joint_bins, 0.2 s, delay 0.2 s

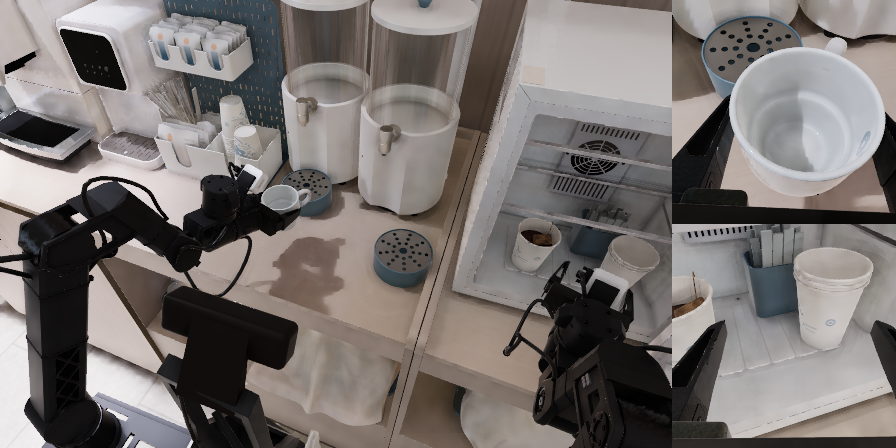R joints -3 112 -29 -80 -14 0, 448 -393 149, 96 -28 -5, -29 -96 0, 91. L joints -18 113 -46 -51 0 -1, 470 180 117, 91 -29 -31, -31 -95 -1, 74. Camera -83 -147 722, 64 24 -73, 35 -94 -1

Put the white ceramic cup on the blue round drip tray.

126 128 127 130 129 128 231 128 128 128 128 128 128 178
